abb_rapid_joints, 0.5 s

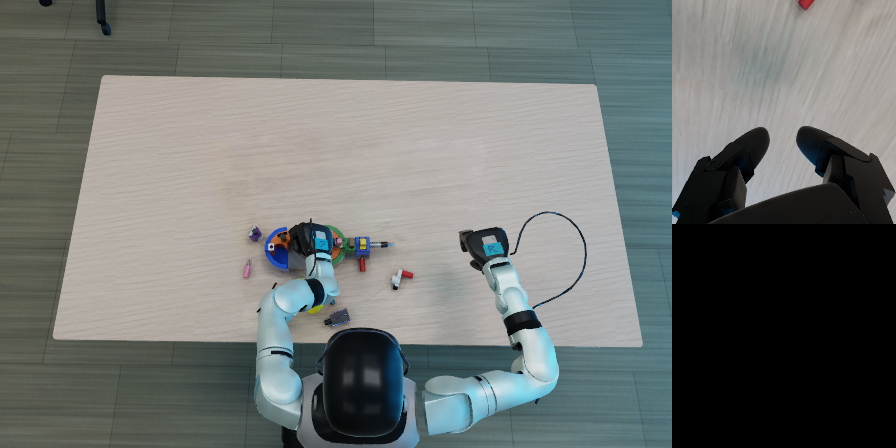R joints -37 -78 39 7 -16 0 2, 320 -264 147, 1 1 -100, 90 44 2, 23, tips -11 66 126, -10 97 123, -47 42 56. L joints -77 20 -109 30 -3 71 15, 363 138 51, 12 48 -87, 97 -25 0, 0, tips 8 77 122, 8 83 125, 46 40 54. Camera 59 57 1200, 30 0 -95, 3 -100 1
T_ROB_R: MoveAbsJ [-37.0,-78.1,39.3,7.3,-15.8,0.5,1.8], vmax, fine, tool0;
T_ROB_R: g_MoveTo 23.1;
T_ROB_R: Set_thumb [-10.8,66.5,125.7];
T_ROB_R: Set_index [-10.1,96.7,123.5];
T_ROB_R: Set_middle [-46.9,42.3,55.6];
T_ROB_L: MoveAbsJ [-76.8,19.9,-109.3,29.7,-3.2,71.1,14.5], vmax, fine, tool0;
T_ROB_L: g_MoveTo 0.0;
T_ROB_L: Set_thumb [8.1,77.0,122.3];
T_ROB_L: Set_index [7.5,83.5,124.6];
T_ROB_L: Set_middle [45.8,39.6,54.2];

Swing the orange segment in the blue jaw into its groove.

T_ROB_R: g_MoveTo 28.7;
T_ROB_R: Set_thumb [-10.8,66.7,125.7];
T_ROB_R: Set_index [-10.0,96.5,123.4];
T_ROB_L: MoveAbsJ [-77.1,19.8,-109.9,33.8,-3.2,66.4,13.7], vmax, fine, tool0;
T_ROB_L: Set_thumb [8.0,77.2,122.2];
T_ROB_L: Set_index [7.6,83.6,124.7];
